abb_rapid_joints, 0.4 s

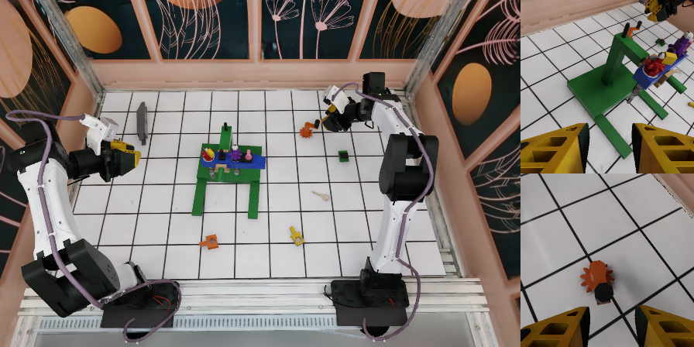R joints -2 124 99 -35 -38 -55, 522 -229 114, 42 59 -69, 86 -50 9, 31. L joints 28 74 72 -70 60 53, 281 290 283, 54 -70 -47, -68 -69 25, 29. Camera -167 -5 967, 49 -1 -87, -1 -100 1
T_ROB_R: MoveAbsJ [-2.1,124.4,99.0,-35.1,-37.8,-54.8], vmax, fine, tool0;
T_ROB_R: g_MoveTo 31.5;
T_ROB_L: MoveAbsJ [28.0,73.8,71.5,-69.7,60.4,53.0], vmax, fine, tool0;
T_ROB_L: g_MoveTo 28.5;

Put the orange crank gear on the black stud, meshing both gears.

T_ROB_R: MoveAbsJ [-2.0,133.9,112.1,-48.9,-41.0,-63.1], vmax, fine, tool0;
T_ROB_R: g_MoveTo 32.5;
T_ROB_L: g_MoveTo 29.2;
